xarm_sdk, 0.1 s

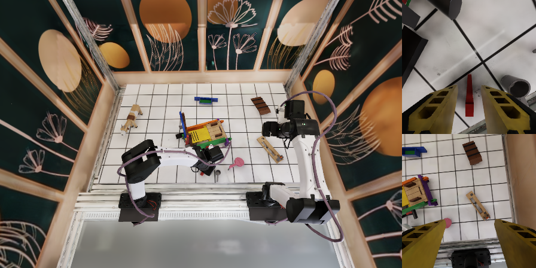R 247 -324 237, 48 -4 -87, -9 -100 0, 79. L 163 -16 19, 21 -15 -97, -59 -80 -1, 35. Camera -182 3 951, 51 1 -86, -1 -100 -1
right.set_servo_cartesian([246.6, -324.1, 236.9, -179.8, -29.0, -5.5])
right.set_gripper_position(718)
left.set_servo_cartesian([163.3, -16.2, 19.1, -179.5, -14.8, -36.6])
left.set_gripper_position(318)

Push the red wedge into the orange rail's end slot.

right.set_gripper_position(717)
left.set_servo_cartesian([161.4, -16.1, 16.0, -179.5, -14.1, -37.0])
left.set_gripper_position(323)
